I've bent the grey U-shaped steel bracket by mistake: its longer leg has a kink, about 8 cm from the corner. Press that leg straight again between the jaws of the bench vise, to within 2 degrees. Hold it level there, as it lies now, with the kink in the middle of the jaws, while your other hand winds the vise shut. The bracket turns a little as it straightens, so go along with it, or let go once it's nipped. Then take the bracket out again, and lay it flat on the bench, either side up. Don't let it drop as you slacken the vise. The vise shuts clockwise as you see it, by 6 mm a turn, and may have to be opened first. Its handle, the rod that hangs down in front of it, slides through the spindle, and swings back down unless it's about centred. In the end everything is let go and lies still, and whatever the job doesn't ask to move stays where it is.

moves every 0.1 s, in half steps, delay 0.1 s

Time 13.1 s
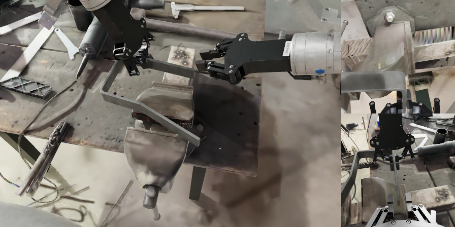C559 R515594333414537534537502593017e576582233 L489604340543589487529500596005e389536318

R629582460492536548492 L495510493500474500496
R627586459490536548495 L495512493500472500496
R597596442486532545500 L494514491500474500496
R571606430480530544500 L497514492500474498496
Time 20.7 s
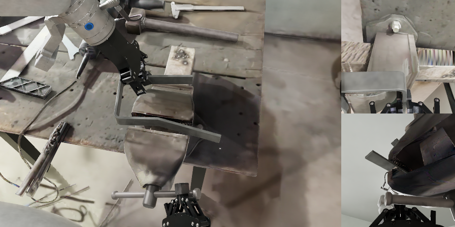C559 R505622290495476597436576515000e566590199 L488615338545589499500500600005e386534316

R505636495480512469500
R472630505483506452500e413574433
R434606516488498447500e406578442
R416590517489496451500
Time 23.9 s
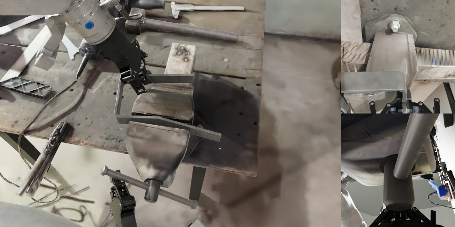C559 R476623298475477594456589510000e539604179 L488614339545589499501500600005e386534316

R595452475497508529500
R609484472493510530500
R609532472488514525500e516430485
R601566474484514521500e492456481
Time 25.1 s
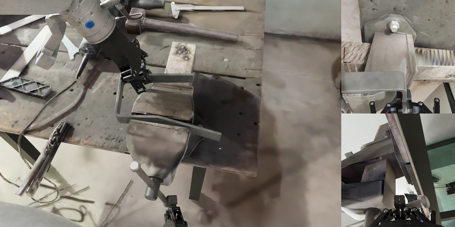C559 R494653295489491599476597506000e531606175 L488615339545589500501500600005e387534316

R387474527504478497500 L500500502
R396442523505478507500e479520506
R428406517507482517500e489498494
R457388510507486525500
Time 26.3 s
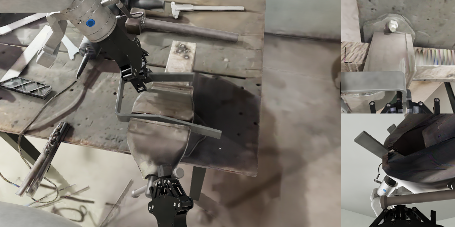C559 R499615295489474596439578515000e538591171 L488614340545589499502500600005e387534316

R556582486487510506500 L504500499500504500495
R545592490486510501500
R528584495487510494500e466528490 L502500500
R516570497488508492500e459526489 L502500500
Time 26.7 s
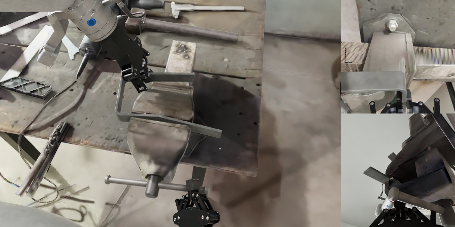C559 R509628293497479598437576514000e538591171 L489614340545589498503500600005e388534316

R508546497491504496500
R504526497494502499500
R500518498
R500518498
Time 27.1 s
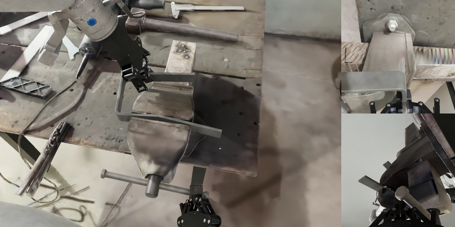C559 R511633293499482598440578514000e533594170 L489614340545589498503500600005e388535316

R497518496
R497516496
R498512498
R500508498
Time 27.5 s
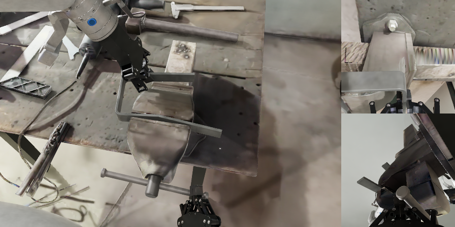C559 R511634293499483599440579513000e533594170 L489614340545589498504500600005e388534316

R500506498
hold
hold
hold
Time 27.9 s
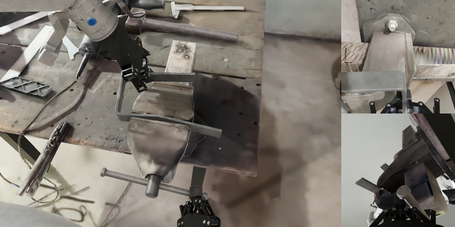C559 R511635293499484599440579513000e533594170 L489614340545589498504500600005e388534316

hold
R498518500499500494500 L502500500500502500514
R494536501496502487500 L502500498500502500508
R477564506492502469500 L500500498500502500505
R461582511490502457500 L496502503
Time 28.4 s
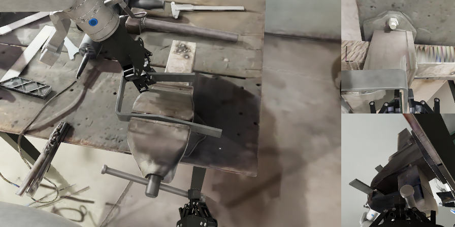C559 R509642293498487599450586510000e530598171 L490614339546589497505501600012e388534317

R428576519494494454500 L499500504500502502500
R401562526496488456500e448562516 L501500504500504502500
R385520529501482471500e456550514
R384484531506480489500 L502502502502504500500
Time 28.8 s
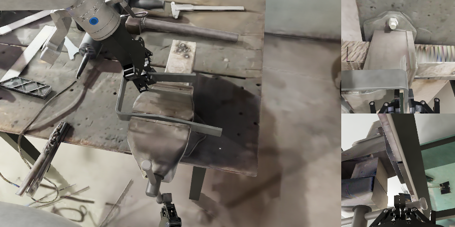C559 R493655296489493599475597504000e524607173 L490614339545589497507500600012e389534317

R393436527511476504500
R407404525513476514500 L502502500500504500500
R444372516516482520500
R475358509515488526500e505476485 L502502502500504500500
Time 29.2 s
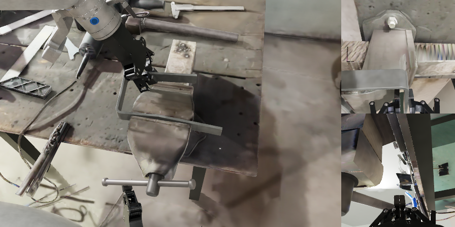C559 R474645301475490596472596503000e522611174 L490614339546589496509500600012e389534317

R522362498514496530500e512454475 L502502502500506502500
R557372492512502530500
R589404486507508529500 L502502502500504500500
R604430481505512530500 L503500504
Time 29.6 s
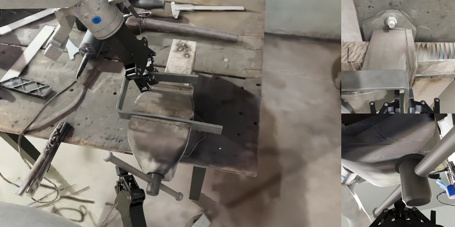C559 R479622300476479595452588508000e525603171 L491614339545589495512500599012e390534317

R590466482502512520500
R573490487499510514500e492456481
R563506489496508513500e492470487 L500502500500504502488
R563514491496512511500 L500502500500504502488
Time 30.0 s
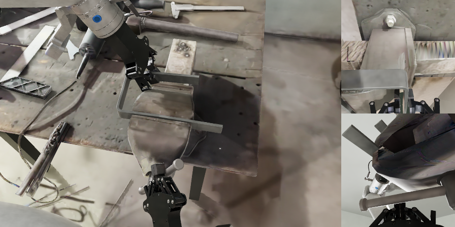C559 R497617297487476596439578511000e528593168 L491614340545589495513499599007e391535317

R555526490497512507500 L502502500498502500494
R549534491497510507500
R544538494495508505500
R536536496494508501500 L502502498500502500500
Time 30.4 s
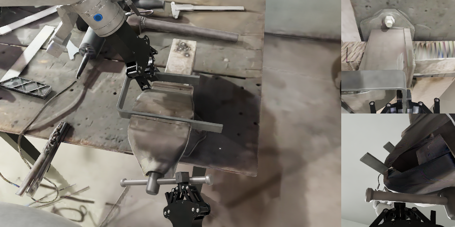C559 R505622295494478597435575513000e528591167 L491614340545589494514500599005e391535317

R522520498498506498500
R512508500
R508500501
R506500501
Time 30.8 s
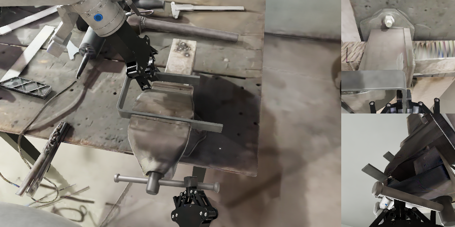C559 R508626295496480598435575513000e527592167 L492614340545589494514500599005e391535317

R506500501
R506500501
R504500501
hold
hold
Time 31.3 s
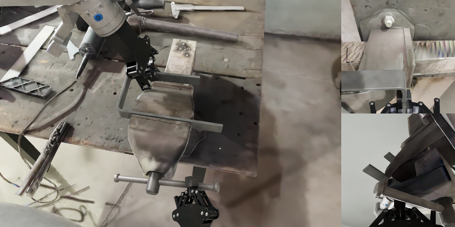C559 R508626295496480598435575513000e527592167 L492614340545589494514500599005e391535317

hold
R492488501502498500500
R482476503504496497500
R475468498504494497500
R473468495504494499500
R479486471
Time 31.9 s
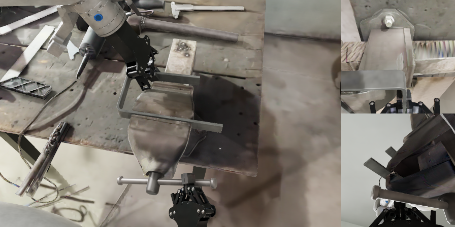C559 R505622295494478597437576513000e527590167 L492614340545589494514500599005e391535317

R485502452500498500500
R503548461493504495500
R516580479488508492500
R522582498490510492500
